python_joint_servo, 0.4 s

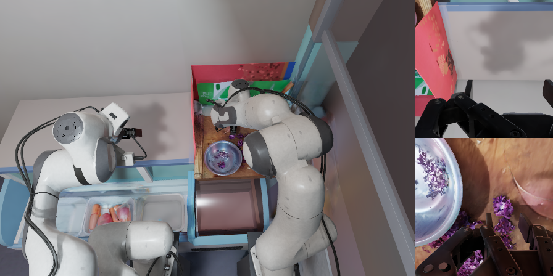R joints 23 23 -8 -121 7 143 103, 567 -105 81, 0 2 -100, 100 -10 0, 39. L joints 3 -64 9 -160 4 126 4, 345 314 405, 48 0 -88, -3 100 -2, 87. Camera -102 -1 1136, 51 2 -86, 0 -100 -2
right.servo_j([0.394, 0.400, -0.142, -2.103, 0.125, 2.493, 1.801])
right.gripper.move(0.039)
left.servo_j([0.057, -1.110, 0.153, -2.799, 0.062, 2.192, 0.073])
left.gripper.move(0.087)

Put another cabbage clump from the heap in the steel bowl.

right.servo_j([0.405, 0.429, -0.150, -2.072, 0.096, 2.478, 1.835])
